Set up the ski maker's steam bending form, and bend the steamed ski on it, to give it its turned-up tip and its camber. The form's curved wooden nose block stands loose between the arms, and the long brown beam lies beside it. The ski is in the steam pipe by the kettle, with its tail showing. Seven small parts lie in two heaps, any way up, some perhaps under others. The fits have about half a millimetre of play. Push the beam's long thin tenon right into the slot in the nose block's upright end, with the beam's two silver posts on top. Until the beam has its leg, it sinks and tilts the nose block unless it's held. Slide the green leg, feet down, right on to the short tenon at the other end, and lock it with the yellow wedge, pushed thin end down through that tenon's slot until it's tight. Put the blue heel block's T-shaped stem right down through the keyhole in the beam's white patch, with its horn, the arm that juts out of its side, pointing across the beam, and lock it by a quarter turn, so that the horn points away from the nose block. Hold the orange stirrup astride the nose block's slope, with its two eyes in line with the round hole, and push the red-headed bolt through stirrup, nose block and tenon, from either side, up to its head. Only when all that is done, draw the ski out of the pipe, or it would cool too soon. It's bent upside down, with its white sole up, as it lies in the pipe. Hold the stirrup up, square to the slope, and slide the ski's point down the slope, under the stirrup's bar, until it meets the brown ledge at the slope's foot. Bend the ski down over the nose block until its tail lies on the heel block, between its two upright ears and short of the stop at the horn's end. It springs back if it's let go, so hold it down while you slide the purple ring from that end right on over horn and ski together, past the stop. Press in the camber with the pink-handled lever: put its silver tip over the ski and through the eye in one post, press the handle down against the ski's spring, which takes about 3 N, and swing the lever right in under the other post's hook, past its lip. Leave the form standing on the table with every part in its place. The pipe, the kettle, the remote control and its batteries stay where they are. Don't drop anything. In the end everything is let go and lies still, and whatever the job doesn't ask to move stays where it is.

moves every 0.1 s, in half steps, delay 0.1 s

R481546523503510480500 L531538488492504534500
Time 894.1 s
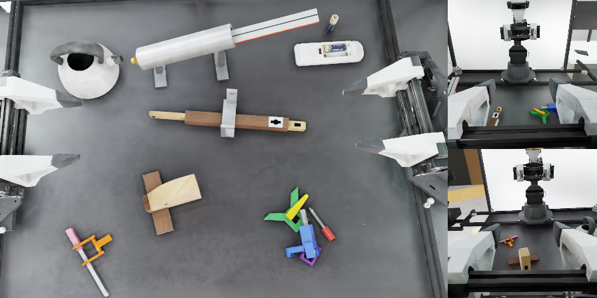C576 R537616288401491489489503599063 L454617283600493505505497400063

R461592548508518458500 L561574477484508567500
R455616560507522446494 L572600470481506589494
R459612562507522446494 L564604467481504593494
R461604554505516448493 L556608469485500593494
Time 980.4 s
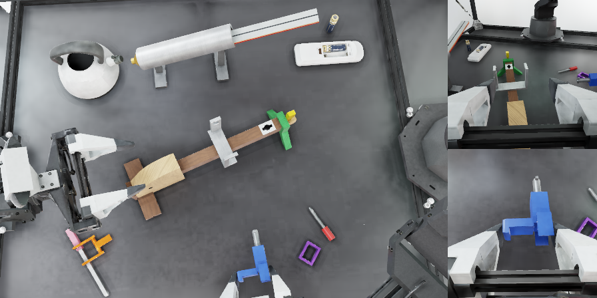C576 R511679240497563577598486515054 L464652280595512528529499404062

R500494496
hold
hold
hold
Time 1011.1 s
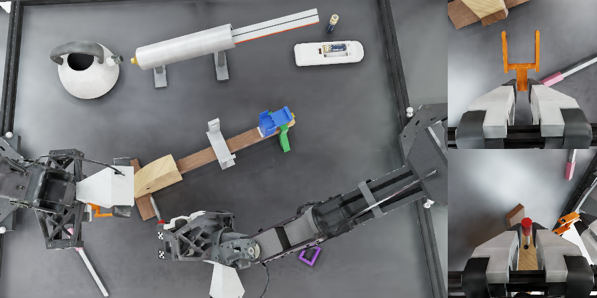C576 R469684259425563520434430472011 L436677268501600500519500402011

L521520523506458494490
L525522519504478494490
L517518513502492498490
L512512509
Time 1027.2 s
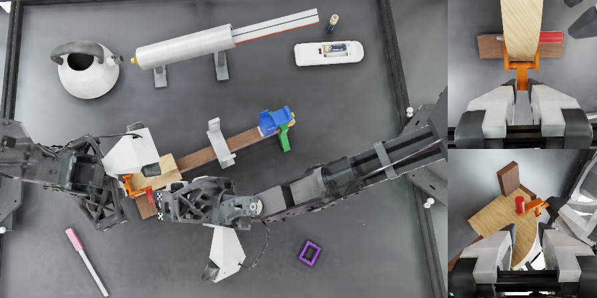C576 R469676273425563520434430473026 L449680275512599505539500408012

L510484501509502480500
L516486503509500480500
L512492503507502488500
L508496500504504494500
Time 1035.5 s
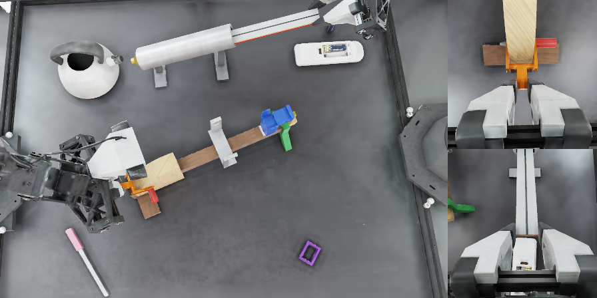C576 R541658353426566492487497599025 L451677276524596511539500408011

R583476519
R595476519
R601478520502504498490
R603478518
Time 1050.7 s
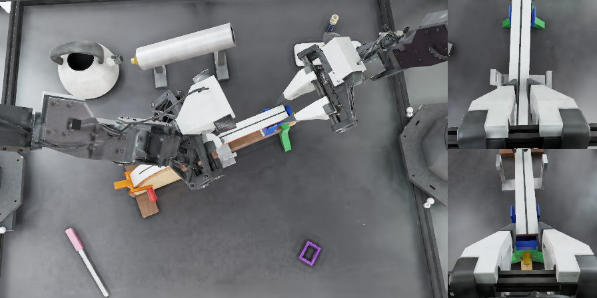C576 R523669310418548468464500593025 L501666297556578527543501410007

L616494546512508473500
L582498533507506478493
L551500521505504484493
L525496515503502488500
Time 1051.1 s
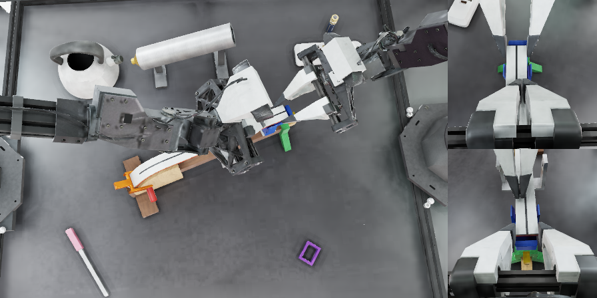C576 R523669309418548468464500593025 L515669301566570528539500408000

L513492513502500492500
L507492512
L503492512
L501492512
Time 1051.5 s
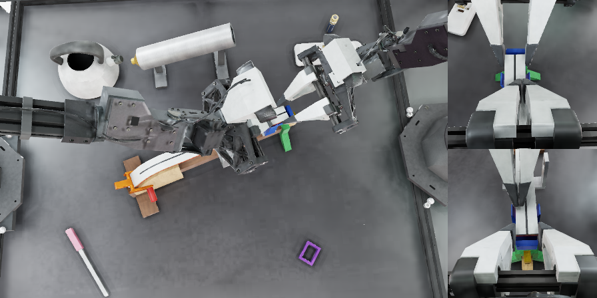C576 R523670309419549468464500593025 L517669302568568528538500408000

L501490512
L501492512
L499492512
L501492510
L502492506
L502492500
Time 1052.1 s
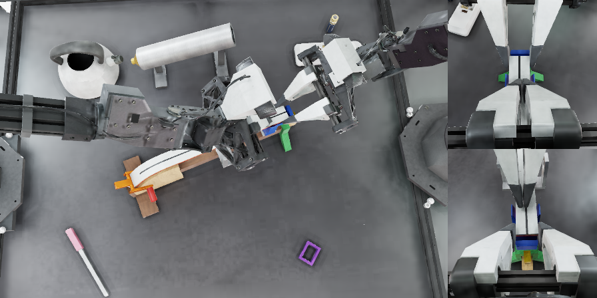C576 R523669309419549468464500593025 L517669303567568529540500408000

L502494496
L502494496
L502494496
L502496496
L500496496
hold
hold
hold
L500496496
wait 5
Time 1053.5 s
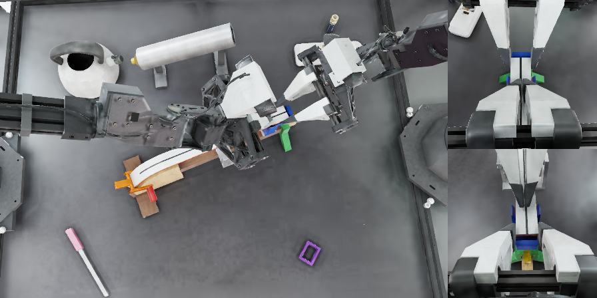C576 R523669309419549468464500593025 L517668303568568529540500408000

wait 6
L498506502
L496510502498498504500
R500498500500500500519 L498512500
R500498500500500502519 L498514500
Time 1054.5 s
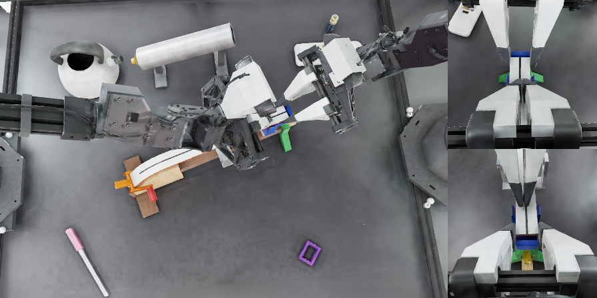C576 R523669309419549468464500593027 L517668303567568529541499409000

R500498500502500502516 L500510502
L502512502
L502512502
L502512500
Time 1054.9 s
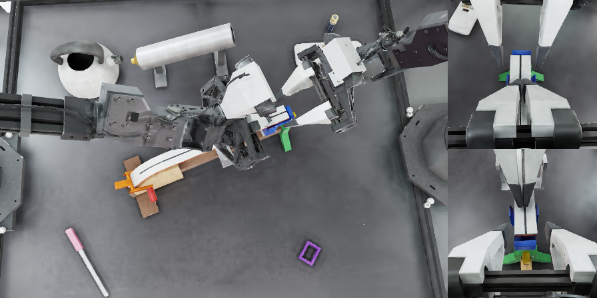C576 R523669310418548469464499593043 L517668303567568529540499409000

R517480511502502502500 L502512502
R535460526502506504500 L500512502
R541462520500504500500 L500512502
R540476504498496496500 L500510502
R524492493498494496500 L500506502
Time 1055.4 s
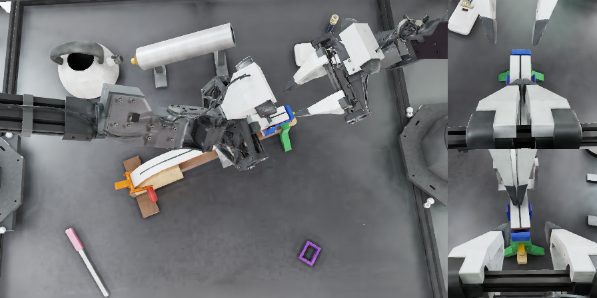C576 R529663312417548470465499594043 L517669303567569529540499408000

R512498497
R506502500
R504502500
hold
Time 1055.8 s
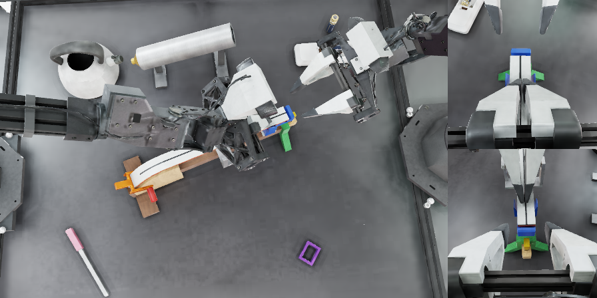C576 R530663312418548468463499593043 L517670303567569529540499408000

hold
hold
R508498462514466501500
R514496425528432502500
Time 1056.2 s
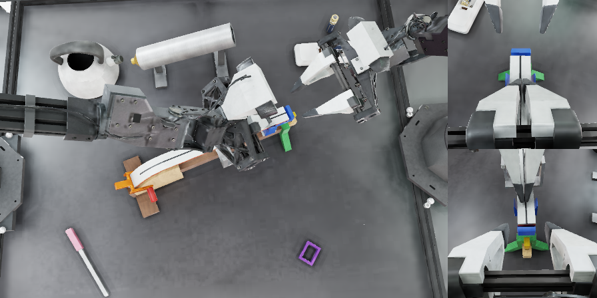C576 R531663310420549466459498591043 L517670303567569529540499408000

R523500407534410500500
R531506406534406498500
R537514412532406494500
R537514418530406494500
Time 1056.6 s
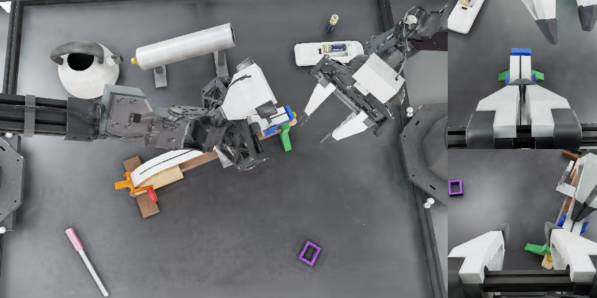C576 R536664294447560439418484555043 L517670303567569529540499408000

R536514424530406496506
R536512430528406496506
R536512434528406496500
R533510438528406498500
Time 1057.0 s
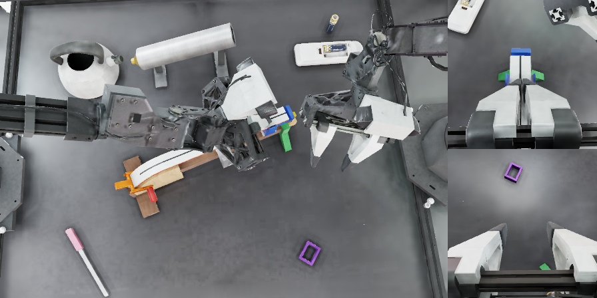C576 R542666280488573432402482499048 L517670303567569529540499408000

R531512442528406498500
R529510446528408498500
R521512447526416497500
R511512451524422499500
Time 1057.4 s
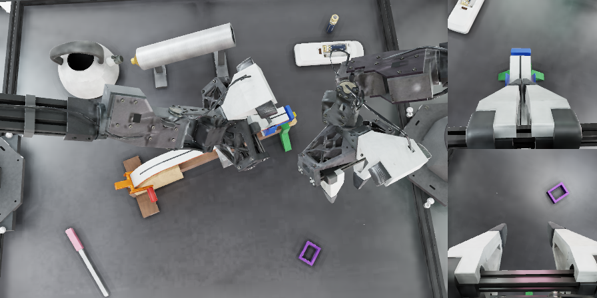C576 R548668269523583449417489445048 L517670303567569529540499408000

R495518450522430499505
R483520445520434499505
R447532443514452501500
R419542443510468501500
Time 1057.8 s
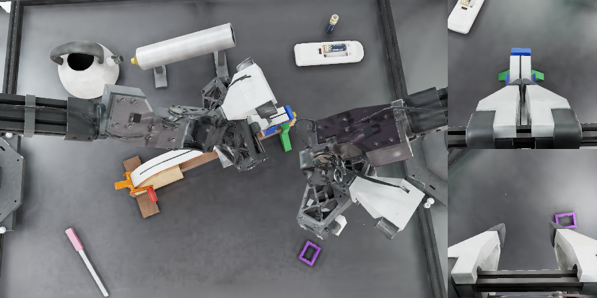C576 R546672258541587472444499417052 L517670303567569529540499408000

R408544453504484502500
R412542455502494504500
R438528467
R459516476
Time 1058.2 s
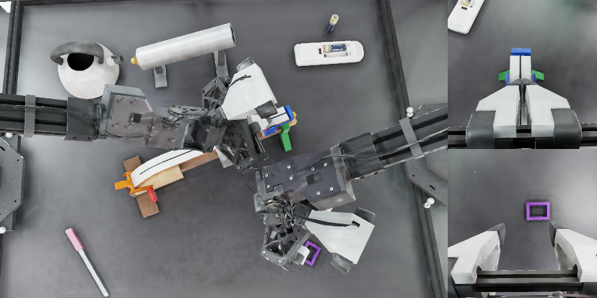C576 R533680252542587476449501414052 L517670303567569529540499408000

R477504485
R487498489
R490496491
R492496492
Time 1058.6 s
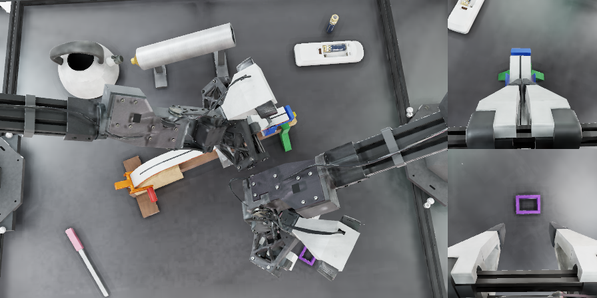C576 R531681251542587476449501414052 L517670303567569529540499408000

R492494492
R492496494
R494496494
R496496496
hold
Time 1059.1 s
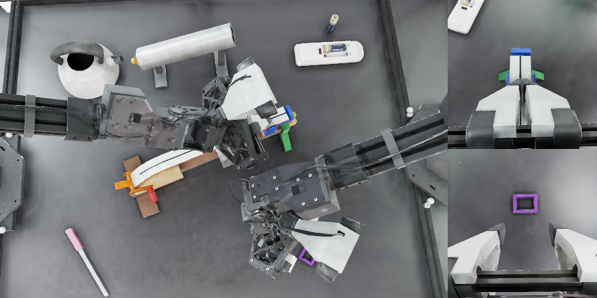C576 R530681250541588476449500414052 L517670303567569529540499408000

hold
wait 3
R526536495500502498511
R555572489502502494511
R553580483500500496506
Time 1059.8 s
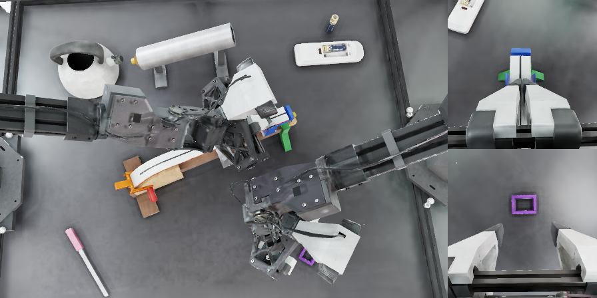C576 R533685249541588475448500415061 L517670303567569529540499408000

R535568482500500500500
R517546491
R512530497
R512518499
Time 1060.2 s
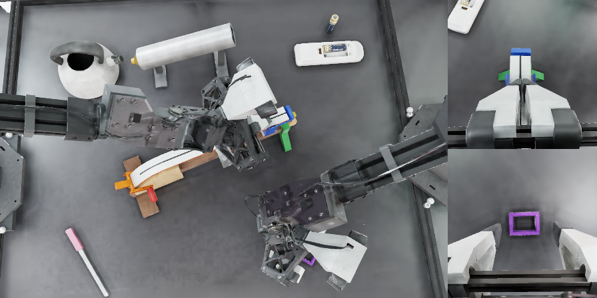C576 R536694246539588475447499415062 L517670303567569529540499408000

R510510503
R510508503
R510508503
R510508503
R510508503
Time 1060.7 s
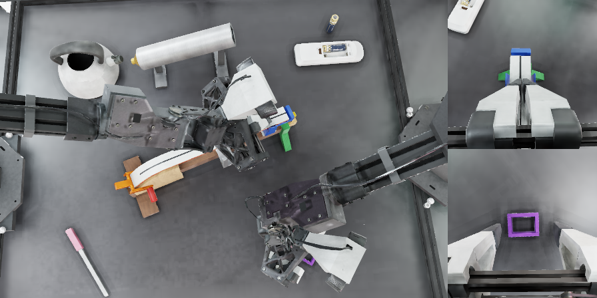C576 R536694246540588475447500415062 L517670303567569529540499408000

R508504502
R506502502
R504502500
hold
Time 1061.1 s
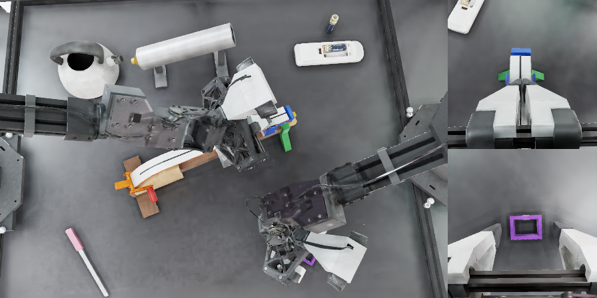C576 R537695246541588475448500415062 L517670303567569529540499408000

hold
hold
R500500500498500502460
R500500500498500502460
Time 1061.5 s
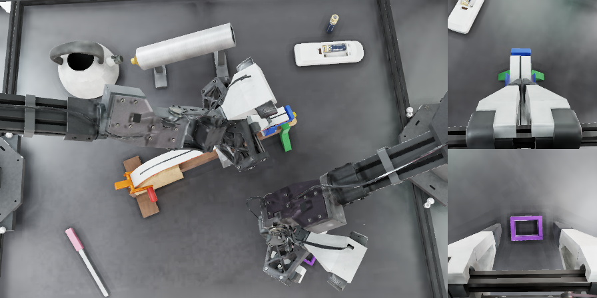C576 R537695246541588475448500415049 L517670303567569529540499408000

R500500502500500500460
R500498504500502500464
R500500504500500500464
R500498502500500500464
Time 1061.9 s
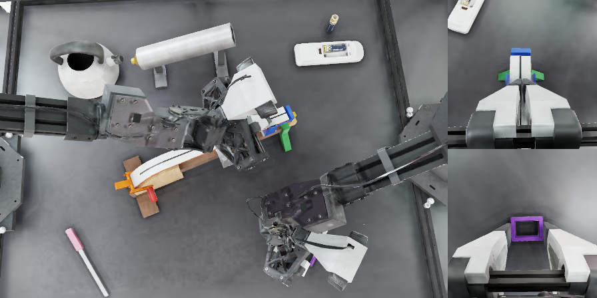C576 R537695246540588475448499415036 L517670303567569529540499408000

R490472499500500506490
R482448499498500508490
R486426499498500506490
R492416502500502502490
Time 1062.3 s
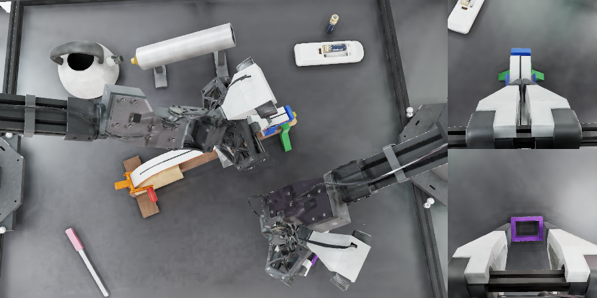C576 R537690246540588475449499414036 L517670303567569529540499408000

R494430502500502500490
R496450502500502500490
R492468502
R488480499
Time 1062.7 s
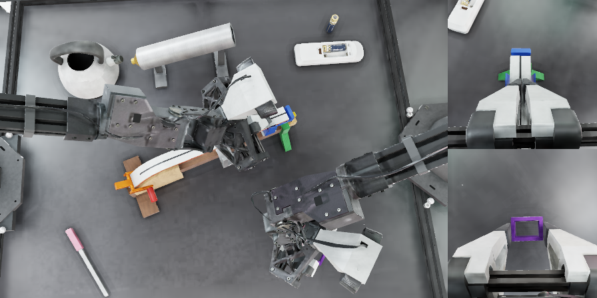C576 R539682247542587476449501414036 L517670303567569529540499408000

R486486499
R484486499
R486486499
R486486499
R490490499
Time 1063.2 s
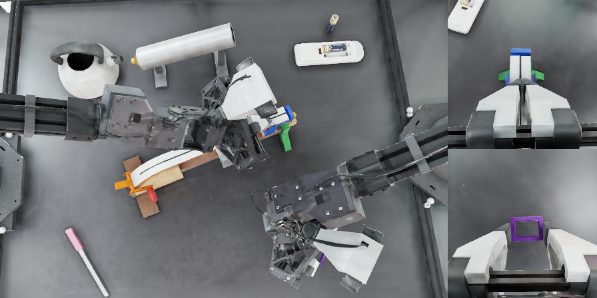C576 R538681247541588476448501414036 L517670303567569529540499408000

R494494498
R496496498
hold
hold
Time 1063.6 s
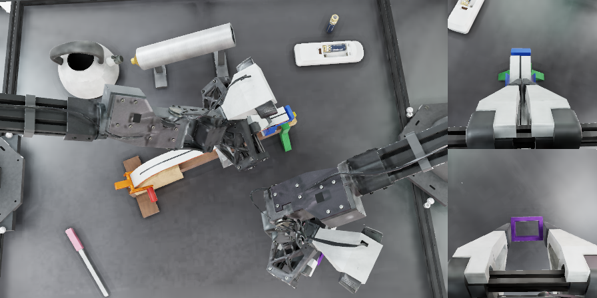C576 R537680247540588475448500415036 L517670303567569529540499408000

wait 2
R507494520512490529490
R510486541525478557490
R509486561530470576490
R500492568530466578490
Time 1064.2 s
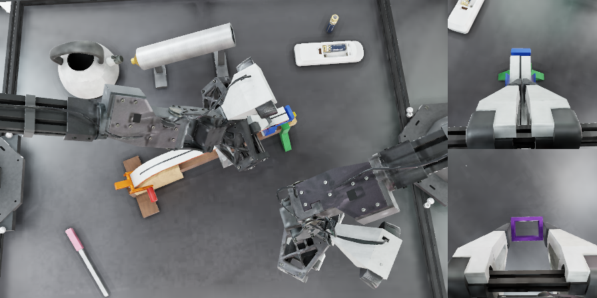C576 R537677252515598487456495410036 L517670303567569529540499408000

R491494586530468578490
R485494595528468578490
R487492593524462577490
R489492588522458577490
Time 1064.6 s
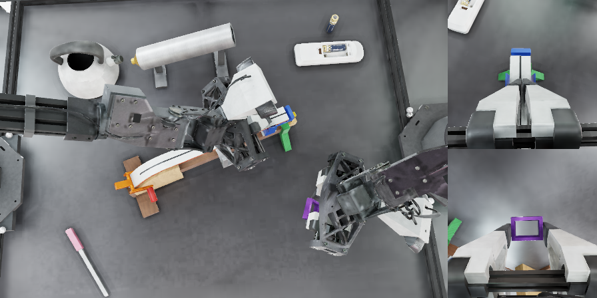C576 R535673267467594500477492403036 L517670303567569529540499408000

R495484594520458577490
R497478596520458577490
R492464600518462571490
R488456600516466565490
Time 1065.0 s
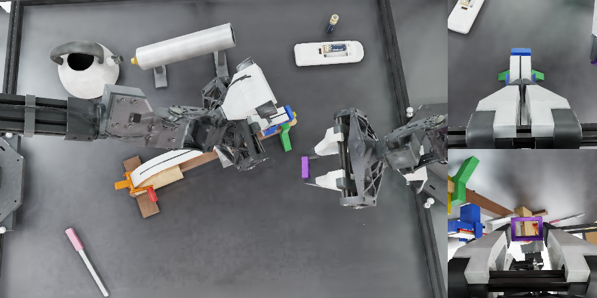C576 R533666286425566498501497400036 L517670303567569529540499408000

R495464594510466543490
R509490557505474516490
R519502553504468506490
R523518547498464502490
